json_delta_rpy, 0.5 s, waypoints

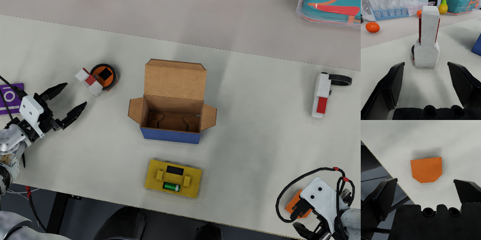R 212 -271 67, 13 27 -95, 86 -51 -2, 80. L 307 278 46, 87 -47 -18, -47 -88 2, 58. Camera 115 -26 899, 24 7 -97, 28 -96 0

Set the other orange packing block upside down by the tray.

{"right": {"position": {"x": 10.7, "y": 10.9, "z": -45.9}, "rotation": {"roll": -0.4, "pitch": -0.4, "yaw": 5.4}}, "left": {"position": {"x": 0.1, "y": -0.1, "z": 0.2}}}
